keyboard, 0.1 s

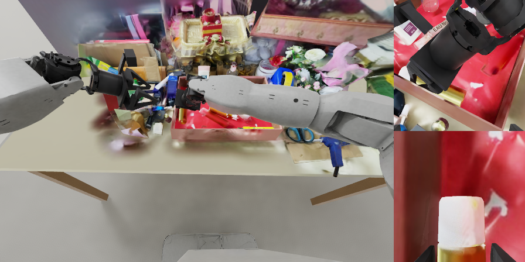R -61 508 493, -29 82 50, 95 32 2, 39. L -150 340 379, 74 59 32, 40 -1 -92, 74. Base. Head 0 55. Camera 536, -1 82 57, 100 1 0

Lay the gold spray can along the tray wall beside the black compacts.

R> d3 r15 s7 i1 q1 z11 L> z2
